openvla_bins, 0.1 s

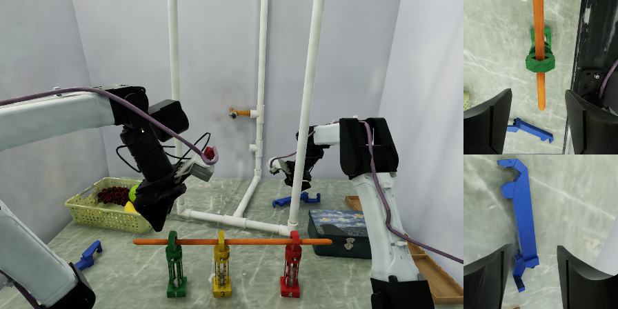R 231 119 946, -37 69 63, -17 -71 68, 46. L -144 130 540, 37 87 32, -1 35 -94, 56. Camera 520, 0 -94 -35

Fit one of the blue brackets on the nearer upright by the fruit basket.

127 128 128 128 128 128 133 128 128 128 128 128 128 162
